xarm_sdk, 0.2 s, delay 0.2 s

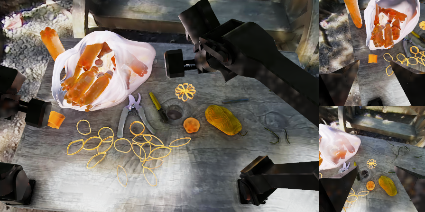R 281 -167 210, 58 5 -81, 12 -99 3, 86. L 190 266 153, 50 -17 -85, -30 -95 1, 73. Camera -137 -64 718, 50 0 -87, 0 -100 0
right.set_servo_cartesian([280.8, -166.9, 210.2, 178.2, -35.6, 8.0])
right.set_gripper_position(849)
left.set_servo_cartesian([189.9, 266.0, 153.5, 179.3, -32.0, -17.0])
left.set_gripper_position(718)

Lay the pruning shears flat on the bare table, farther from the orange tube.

right.set_servo_cartesian([234.1, -69.5, 147.8, 178.1, -24.3, 12.0])
left.set_servo_cartesian([189.3, 266.9, 159.3, 179.5, -32.2, -16.9])
left.set_gripper_position(715)
